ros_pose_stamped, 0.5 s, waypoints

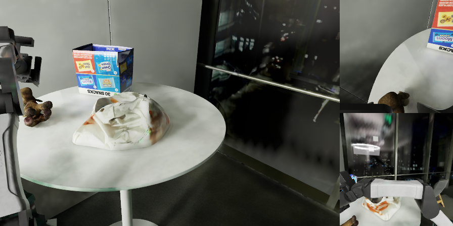R 422 473 143, 68 53 -50, 56 -82 -11, 74. Camera -141 -349 442, 84 34 -43, 39 -92 5
pose: {position: {x: 0.4222, y: 0.4732, z: 0.1428}, orientation: {x: -0.835, y: -0.230, z: -0.463, w: 0.191}}
gripper: {position: 0.0740}

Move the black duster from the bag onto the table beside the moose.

pose: {position: {x: 0.4922, y: 0.3171, z: 0.1556}, orientation: {x: -0.871, y: 0.077, z: -0.475, w: 0.102}}
